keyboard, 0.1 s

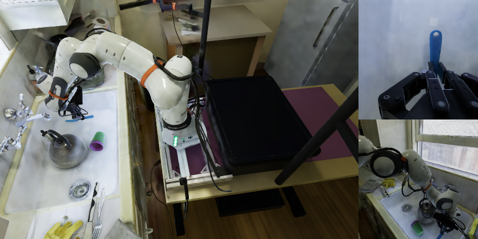R -623 982 864, 21 97 10, 29 4 -96, 15. Camera 1058, 0 76 65, 100 0 0

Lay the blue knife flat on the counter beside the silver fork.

> d11 r10 s11 k1 q1 x15
